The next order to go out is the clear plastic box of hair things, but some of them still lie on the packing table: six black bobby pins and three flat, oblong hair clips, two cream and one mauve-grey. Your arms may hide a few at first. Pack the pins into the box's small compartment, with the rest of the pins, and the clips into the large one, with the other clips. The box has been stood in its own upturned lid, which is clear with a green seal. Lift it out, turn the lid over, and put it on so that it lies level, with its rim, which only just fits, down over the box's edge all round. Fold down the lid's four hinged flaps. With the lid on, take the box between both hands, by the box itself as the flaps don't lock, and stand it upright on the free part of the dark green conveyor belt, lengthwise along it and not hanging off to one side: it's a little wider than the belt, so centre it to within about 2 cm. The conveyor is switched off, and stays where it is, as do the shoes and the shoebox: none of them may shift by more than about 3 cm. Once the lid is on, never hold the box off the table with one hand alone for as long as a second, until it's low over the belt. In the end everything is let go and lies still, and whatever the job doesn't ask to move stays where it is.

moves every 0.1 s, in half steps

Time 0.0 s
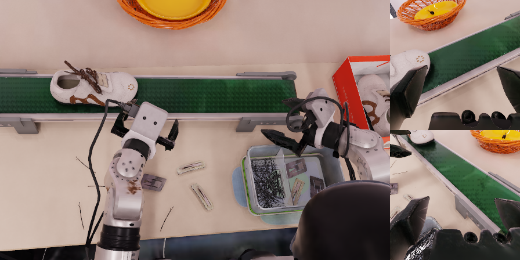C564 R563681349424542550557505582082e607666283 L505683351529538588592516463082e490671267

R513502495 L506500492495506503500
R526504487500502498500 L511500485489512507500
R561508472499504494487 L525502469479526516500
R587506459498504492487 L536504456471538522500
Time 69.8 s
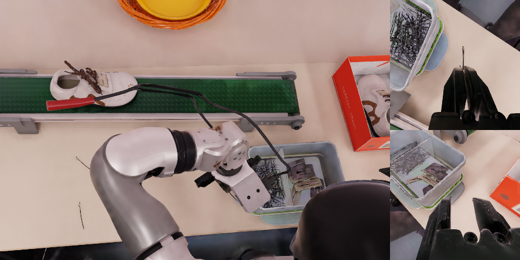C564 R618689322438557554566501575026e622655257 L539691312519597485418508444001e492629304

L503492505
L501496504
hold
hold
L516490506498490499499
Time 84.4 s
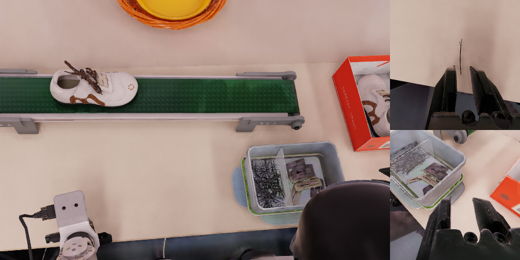C564 R618689322438557554566501575026e622655257 L471703301486584553597500525016e476646237

hold
hold
hold
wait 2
L498510509500502500500
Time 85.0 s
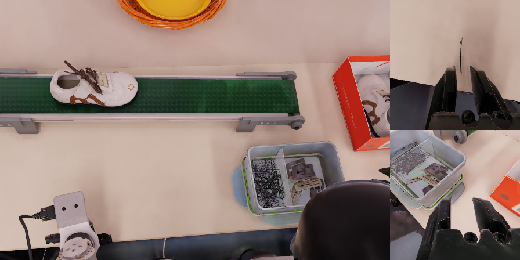C564 R618689322438557554566501575026e622655257 L471704301487584553597500525016e476646236

L496522517500504500500
L494530516
L492528510496504501500
L495526505
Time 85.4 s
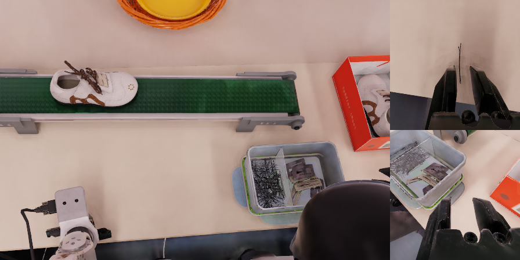C564 R618689322438557554566501575026e622655257 L471707304489584553597499523016e475649240

L495524505
L497520503
L499516502
L500512498
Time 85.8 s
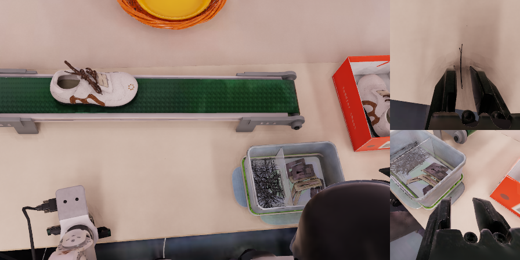C564 R618689322438557554566501575026e622655257 L470710305489584553597499522016e475650242

L501512496
L501508496500500500484
L499506496500500500484
L501506496
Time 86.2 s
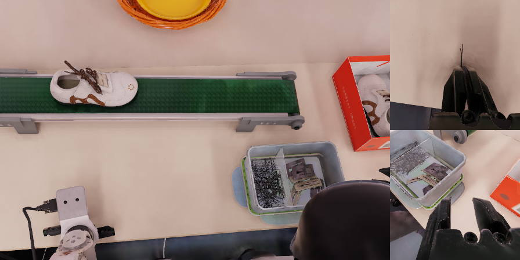C564 R618689322438557554566501575026e622655257 L470711305489584554597499522001e476651242

L501506496
L501506496
L501506496
L501506496
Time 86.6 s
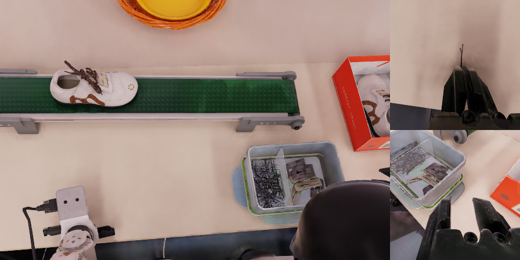C564 R618689322438557554566501575026e622655257 L470711306489583554597499522001e476651242

L500504494
L500504494
L500504494
L505488495
L507470496
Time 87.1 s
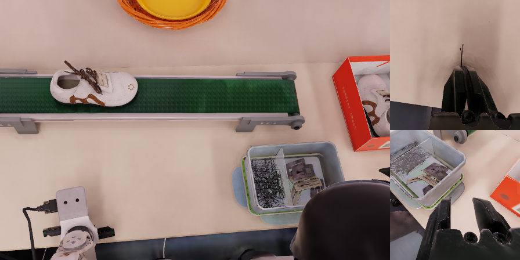C564 R618689322438557554566501575026e622655257 L471710304488584552598500522001e475650241

L539458509500522500499
L568448530506542500499
L598452537506562500499
L617458536506570500499
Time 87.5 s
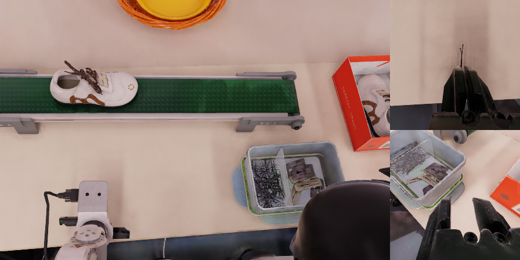C564 R618689322438557554566501575026e622655257 L483704306502585553600500496001e473646244

L628466533504574501499
L629468529504576501499
L628470523502576500499
L626474517500576500499
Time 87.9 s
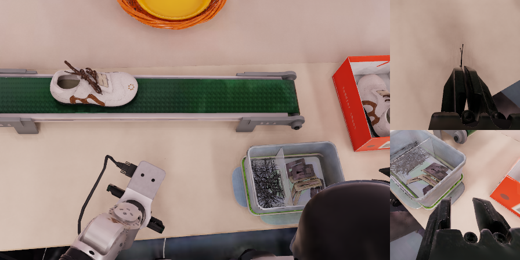C564 R618689322438557554566501575026e622655257 L506697313526583550587501451002e471646256

L625476513499576502499
L624480508497574503499
L618484503495574503499
L613486504495572505499
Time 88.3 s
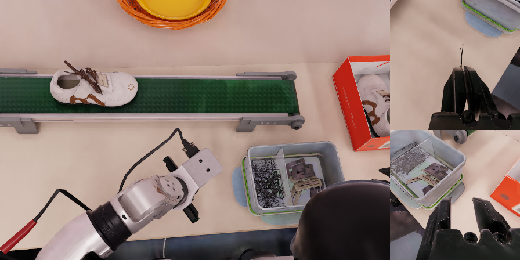C564 R618689322438557554566501575026e622655257 L527692316545582536560502420002e473650274

L590490506498562507499
L574492508498552507499
L550494508499536504499
L537492509500524502499
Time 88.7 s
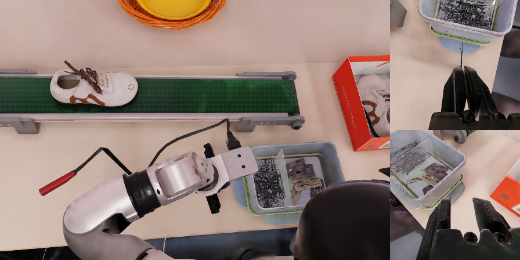C564 R618689322438557554566501575026e622655257 L541690316552584517530501405002e481650289

L519492510502512500499
L513488511506506499499
L507488511508502498499
L507486513507502496499
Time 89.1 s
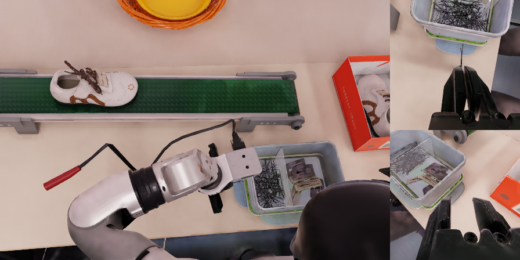C564 R618689322438557554566501575026e622655257 L542691316551585513525500403002e483649291

L507484513507502496499
L507486511507502496499
L504488509
L504490507
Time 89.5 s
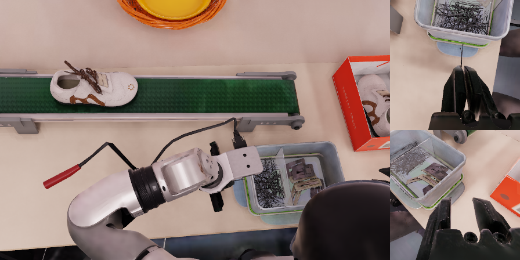C564 R618689322438557554566501575026e622655257 L543690316552584514525501403002e483649291

L503494505
hold
hold
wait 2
L515494502499506504499
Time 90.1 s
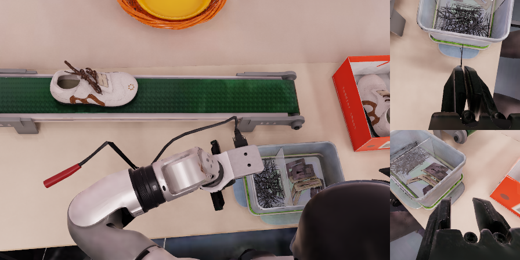C564 R618689322438557554566501575026e622655257 L544689317553583515524503403002e484648293

L531490507498510507499
L565490512495524514499
L590494514491534521499
L591516518492540527499
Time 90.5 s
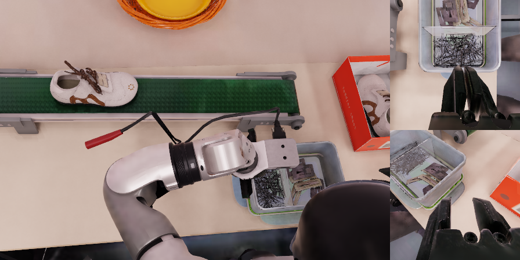C564 R618689322438557554566501575026e622655257 L559684320550586506505504400002e497645303

L573540519491538529499
L539570515494534524499
L513586511495530522499
L494574508498522515499
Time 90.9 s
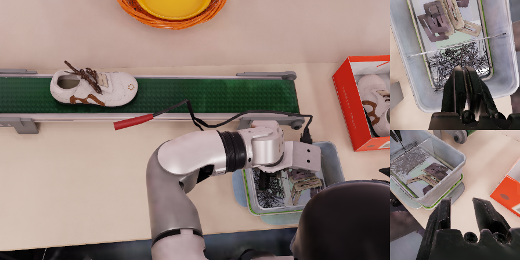C564 R618689322438557554566501575026e622655257 L567695321539592493483500401002e511642308

L493550506499516511499
L488530503500506508514
L488520501500500506511
L496508501499500502507
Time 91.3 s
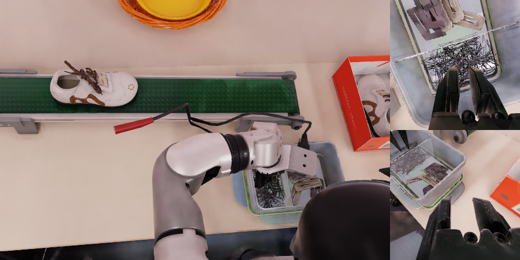C564 R618689322438557554566501575026e622655257 L566700321535593491478498402012e513643308

hold
hold
hold
L506486492501494496500
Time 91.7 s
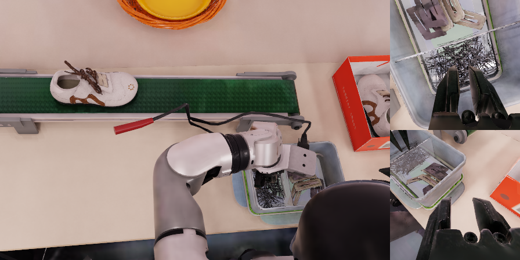C564 R618689322438557554566501575026e622655257 L566700321535593490478498402012e514643308

L513472484499486490500
L532448463498470476506
L548436444495460466506
L553450439496462468519
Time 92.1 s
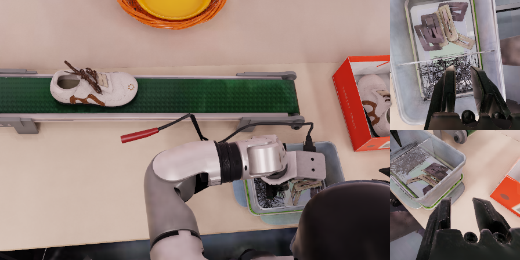C564 R618689322438557554566501575026e622655257 L572693315549587498496500400020e511648306

L548470446497466474516
L534486462500476484514
L519490479501484489507
L506494492503494495500
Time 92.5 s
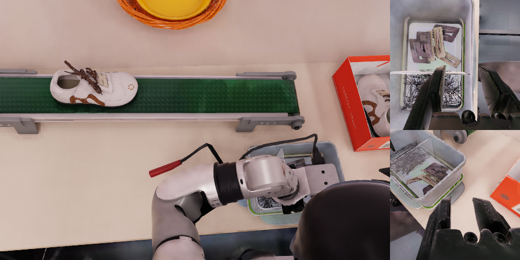C564 R618689322438557554566501575026e622655257 L578690310557582506511500401037e513658301

L504496491
L502498493
L502500491
L502500491
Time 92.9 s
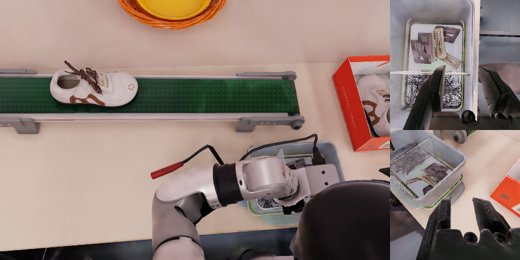C564 R618689322438557554566501575026e622655257 L578690310557582507511501401037e513658300

L502500491
L502500493
L501502496
hold
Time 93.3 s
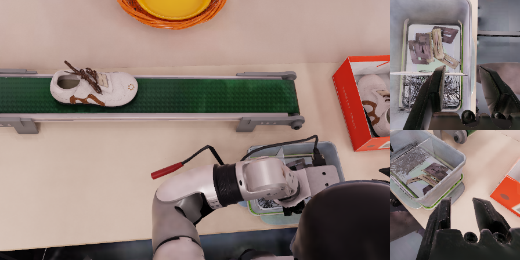C564 R618689322438557554566501575026e622655257 L578690309558582506511500401037e514658300

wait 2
L508510500
L517522502
L528540505
L534552510
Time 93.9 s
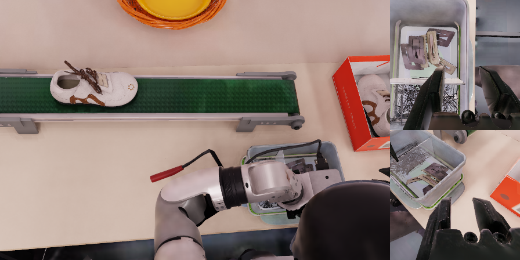C564 R618689322438557554566501575026e622655257 L582694308558581504510498400037e515659300

L527546510
L519534510
L508518506502500500463
L503508505502500500463
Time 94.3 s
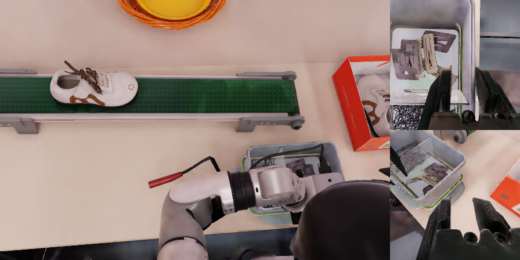C564 R618689322438557554566501575026e622655257 L585699308558581504510498400013e518659299

L499502504500500500477
L500502506
L499502502
L499502502
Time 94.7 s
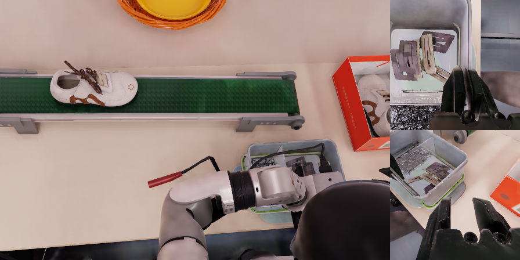C564 R618689322438557554566501575026e622655257 L585699309559581505510499401002e518659299

L496502501
L496502501
L496502501
L498502500
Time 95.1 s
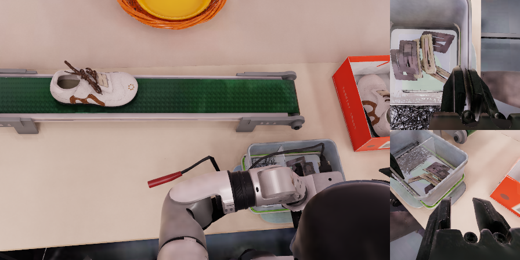C564 R618689322438557554566501575026e622655257 L585699309559581505510499400002e518659299

L498504500
R491506496500494498500 L498484500
R482510492499486496500 L498466499
R461526483498466492500e505494513 L484448500
R444538473498450490500e506494523 L475432500
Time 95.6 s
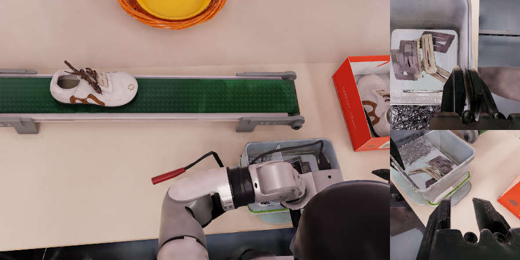C564 R613691321433559545556500583026e622655259 L582695309556583504511497401002e515658300

R433548463495438487500 L435446502507502494499
R426552459495432487500 L399468499505504495499
R429556458494430485500 L371484496505506495499
R431558456492432485500 L373482487504510491499
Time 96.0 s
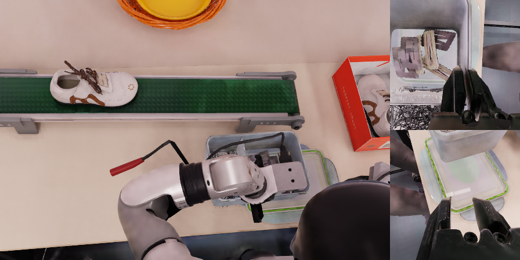C564 R602697317426564519524498597026e622656264 L563693310554584505513498401002e500656299

R440550460492442485500e495500538 L379478486505512488499
R449544463495450487500e498494533 L381482485505512488499
R466532472494466491500 L402482494508512490499
R474522480495476497500 L421482497508512490499
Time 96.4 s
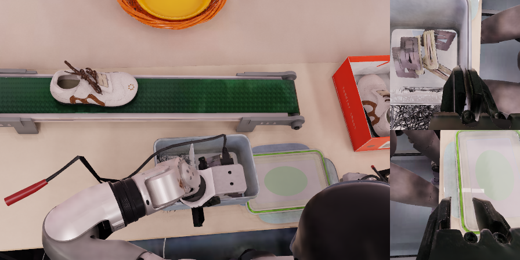C564 R593704312429570493491501600026e621657270 L535692307555583501510495401002e475643284

R489514488497488497500 L452482504508510490499
R495508495500494498500 L463488509509506494499
R498504499e508486506 L490488511511504493499
Re508486506 L499490511509502496499
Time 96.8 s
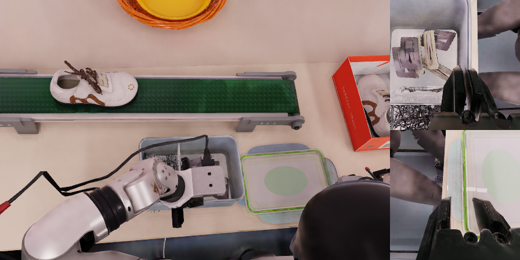C564 R592706310431571490487502599026e621656271 L529691306558582500507495400002e471639278

R496500499 L503490512507502496499
R494500500 L503492512508500498499
L501492512508500498499
L501492512508500498499
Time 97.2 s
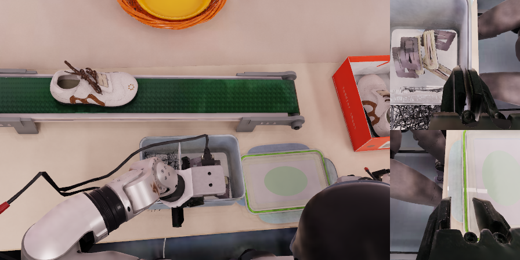C564 R592706310430570489487502599026e622656272 L529691306558581500506496400002e471639278

L502494510
L501496506
L501498504
hold
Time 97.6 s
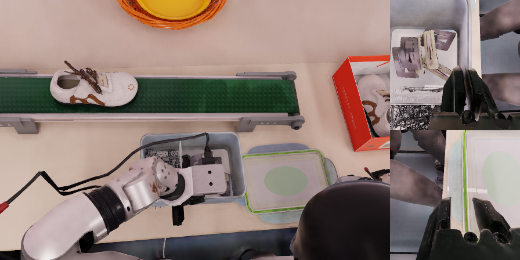C564 R592706310430570490487502599026e621655272 L529690307559581502506498400002e471638278

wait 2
R492504502
R483510504500498500500
R470524504
R462536497
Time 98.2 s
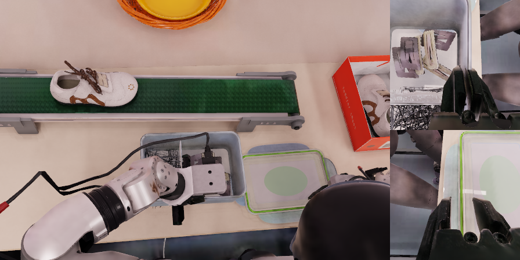C564 R588708311429570490486501599026e620657273 L529690307559581502506498400002e471638278

R474534494
R482526494e494504508
R491516496500498498474e500498508
R495508495498498499474
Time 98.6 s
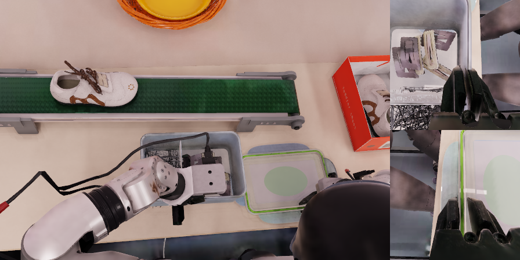C564 R585711311430570489486501599007e619658274 L529690307559581502506498400002e471638278

R497504497498498500488
R501504496
R501504496
R499502496
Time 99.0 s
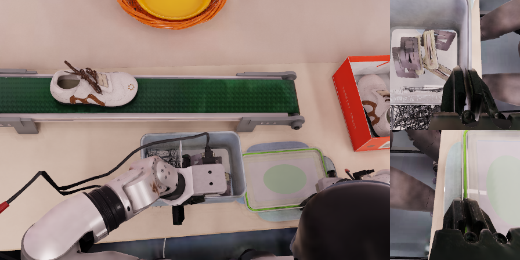C564 R585711311430570489485501599002e619658274 L529690307559581502506498400002e471638278

R499502496
R499502496
R503494497
R506484499502502500499
R521476501513506501499
R534468510523508502499
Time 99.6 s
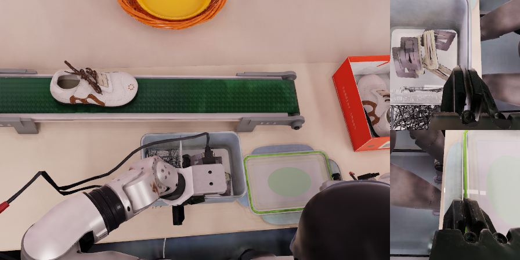C564 R588710309431572491488500599002e621656272 L529690307559581502506498400002e471638278

R530456521533508506499
R525446527534508506499
R516454523528506505499
R508462523520504505499
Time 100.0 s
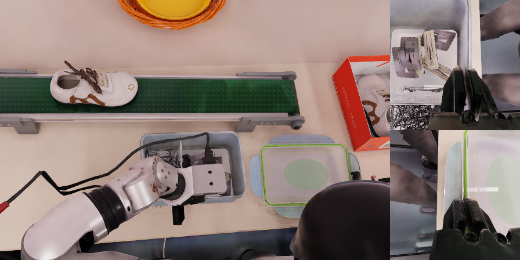C564 R593704312430571505492486599002e624652267 L529690307559581502506498400002e471638278

R500476516514502505499
R501484512509500502499
R500490508
R502490508
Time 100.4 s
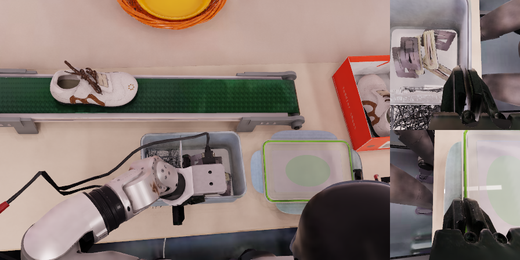C564 R593703312429570507493483598002e625652267 L529690307559581502506498400002e471638278

R501490506
R501492506
R500494506
R499496504
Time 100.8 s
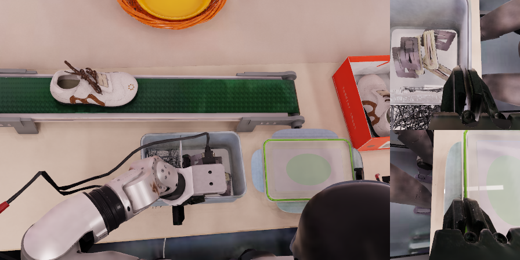C564 R593702313429570508493481598002e625651267 L529690307559581502506498400002e471638278

R500496502
hold
hold
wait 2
R500494502509500502498
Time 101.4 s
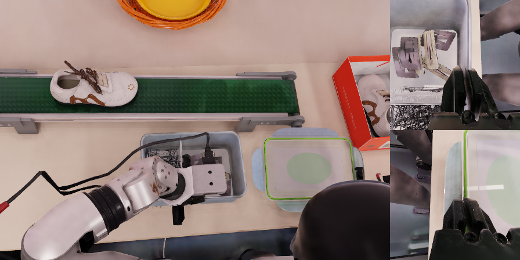C564 R593702313429569509493480598002e625651267 L529690307559581502506498400002e471638278

R503488503517500502498
R505472513540496504498
R509460518559492506498
R509448527574490506498
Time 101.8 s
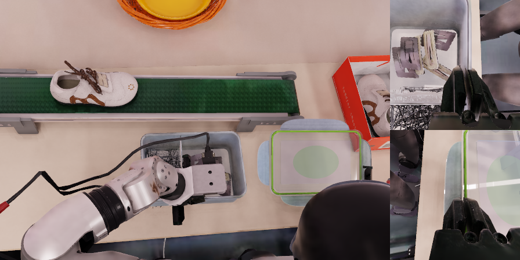C564 R594696316426562525493456589002e625651264 L529690307559581502506498400002e471638278

R508444531576490507498
R505440536578490507498
R503440536578490507498
R480454536576492507498
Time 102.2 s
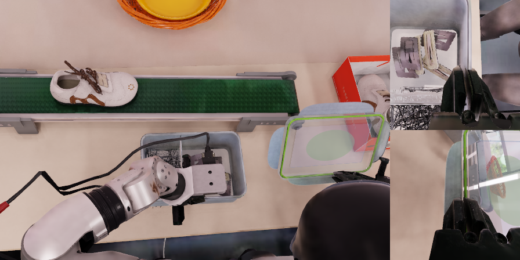C564 R593685324421539547493418557002e621657264 L529690307559581502506498400002e471639278

R461468535574492506498
R448488530565494502498 L512512491
R446502524553494499498 L525522483500502500499
R460512512534496495498e457528519 L557534473498504500499
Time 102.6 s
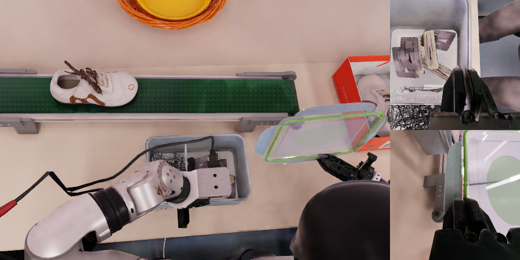C564 R584680330418513555498402520002e609669269 L533692306560580502505499400002e473641280

R473516507521496493498 L579542471499504502499
R482510503509496496498 L577538478
R486508503 L556532492500500506499
R490504501e515492492 L525532500500498508499
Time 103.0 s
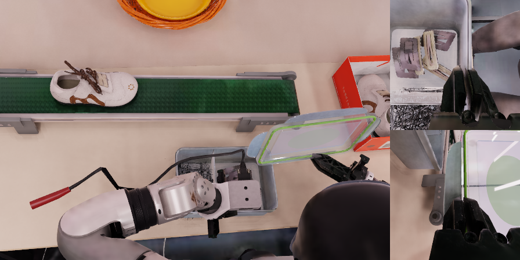C564 R582681331418512555495401514002e607670270 L546697303560580500503498400002e480651286

R490502501e518490489 L509532502
R488500501 L496526501501500504527
R486496502 L500512498500502500527
R494498500 L500506494498502500518
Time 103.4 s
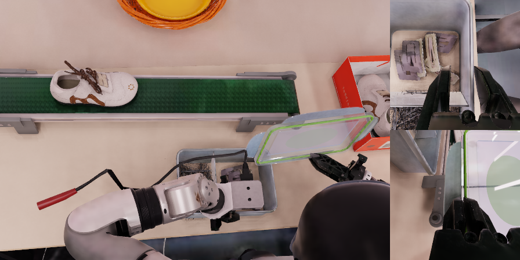C564 R581681331417512555495401513002e609669269 L547700304559580502504500400026e482653287

L498508490
L498508490
L498506490
L499506494
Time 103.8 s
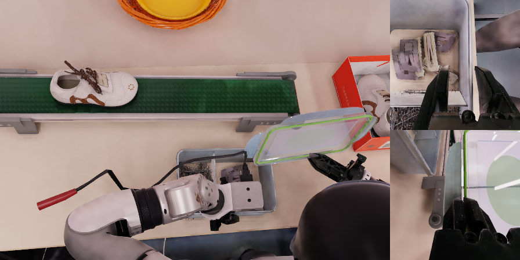C564 R580681331417512554495401513002e609669269 L547700304559581501504499400027e482653287

L499504496
hold
L489488499
L481474499
